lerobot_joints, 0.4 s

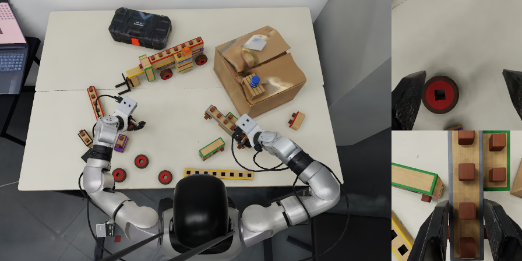R joints -84 -88 79 -18 87 39 12, 307 -144 111, 41 46 -79, 73 -68 -2, 31. L joints -64 62 -41 27 -42 49 -42, 393 231 73, 47 -37 -80, -58 -82 3, 75. Camera 14 3 1034, 32 0 -95, -2 -100 -1
{"right_j1.pos": -83.7, "right_j2.pos": -87.6, "right_j3.pos": 78.7, "right_j4.pos": -18.0, "right_j5.pos": 86.8, "right_j6.pos": 38.7, "right_j7.pos": 11.6, "right_grip.pos": 38, "left_j1.pos": -63.7, "left_j2.pos": 61.9, "left_j3.pos": -41.3, "left_j4.pos": 27.1, "left_j5.pos": -42.0, "left_j6.pos": 49.4, "left_j7.pos": -41.8, "left_grip.pos": 91}

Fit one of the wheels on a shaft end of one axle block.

{"right_j1.pos": -83.7, "right_j2.pos": -87.9, "right_j3.pos": 77.8, "right_j4.pos": -17.8, "right_j5.pos": 86.2, "right_j6.pos": 37.2, "right_j7.pos": 12.4, "right_grip.pos": 0, "left_j1.pos": -62.2, "left_j2.pos": 64.2, "left_j3.pos": -43.0, "left_j4.pos": 29.0, "left_j5.pos": -40.8, "left_j6.pos": 49.2, "left_j7.pos": -43.1, "left_grip.pos": 92}
